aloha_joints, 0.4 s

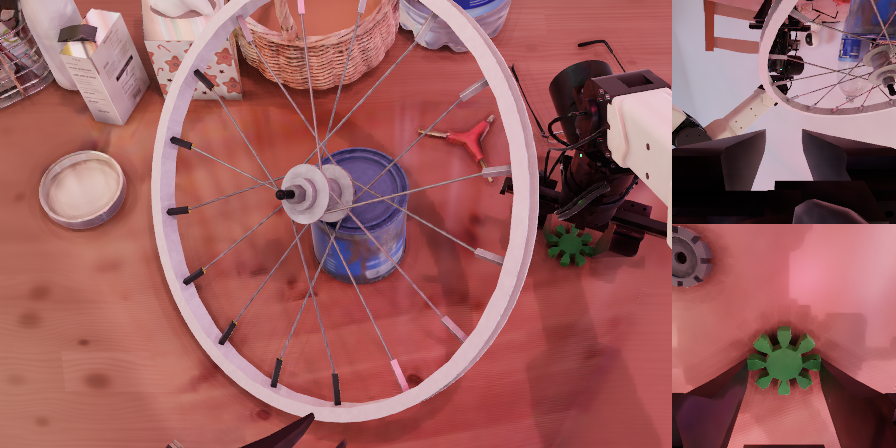R joints 8 131 101 -58 -2 31, 434 -237 14, 1 0 -100, -38 -93 0, 50. L joints -79 63 13 52 -38 0, 170 25 215, 76 -66 0, 65 75 -8, 31. Camera -7 -15 844, 50 4 -87, -1 -100 -5
[-1.378, 1.100, 0.233, 0.903, -0.656, -0.007, 0.35, 0.145, 2.279, 1.767, -1.009, -0.032, 0.533, 0.57]

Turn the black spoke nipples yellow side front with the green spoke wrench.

[-1.378, 1.100, 0.233, 0.903, -0.656, -0.007, 0.35, 0.077, 2.088, 1.614, -0.941, -0.168, 0.506, 0.08]
